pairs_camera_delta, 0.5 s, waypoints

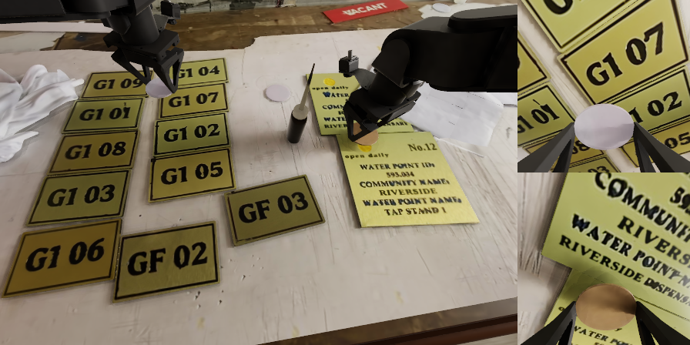R 211 -86 459, 0 50 87, 86 -45 26, 58. L -193 -176 449, -3 51 86, 94 32 -15, 58. Base. Camera 386, 1 -50 -86

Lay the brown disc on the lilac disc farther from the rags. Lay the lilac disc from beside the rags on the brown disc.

R: position x=-26 y=-65 z=+42 rotation rx=-0.6 ry=+5.7 rz=+9.6 grip=-11 | L: position x=+0 y=+0 z=+0 rotation rx=+0.1 ry=+0.1 rz=+0.0 grip=-10 | base forward=+0 left=+0 turn_left=+0.0
